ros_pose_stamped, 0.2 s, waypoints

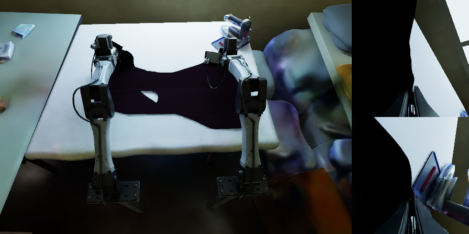R 673 -267 75, 76 -2 -65, 64 -8 76, 8. L 719 293 121, 89 -4 -46, 37 -53 76, 8. Camera -148 29 908, 48 -3 -88, -5 -100 1
right_pose: {position: {x: 0.6727, y: -0.2670, z: 0.0753}, orientation: {x: 0.672, y: 0.610, z: 0.302, w: 0.293}}
right_gripper: {position: 0.0084}
left_pose: {position: {x: 0.7187, y: 0.2925, z: 0.1210}, orientation: {x: 0.752, y: 0.406, z: 0.445, w: 0.267}}
left_gripper: {position: 0.0085}

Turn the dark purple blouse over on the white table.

right_pose: {position: {x: 0.6765, y: -0.2658, z: 0.0676}, orientation: {x: 0.672, y: 0.609, z: 0.308, w: 0.289}}
right_gripper: {position: 0.0000}
left_pose: {position: {x: 0.7230, y: 0.2903, z: 0.1204}, orientation: {x: 0.753, y: 0.400, z: 0.446, w: 0.274}}
left_gripper: {position: 0.0000}
